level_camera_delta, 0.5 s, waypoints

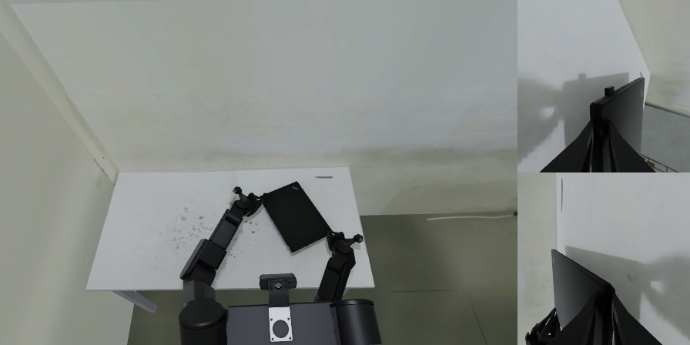R 296 1261 516, -18 58 80, 24 81 -53, 15. L -5 1260 683, 62 56 55, 50 -82 26, 15. Camera 1322, -1 83 56, 100 1 0

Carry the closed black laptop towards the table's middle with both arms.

R468494470507507501485 L520494496505514497485
